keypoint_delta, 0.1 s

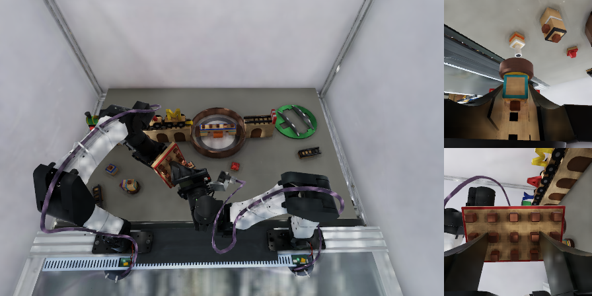R -123 661 345, -29 -1 96, 13 99 5, 78. L -180 730 393, 31 95 -7, 54 -12 83, 32. Camera 902, 1 84 54, 100 -2 0

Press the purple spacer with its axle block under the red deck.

R500499500506541502495460498 L494499501484503475520495527
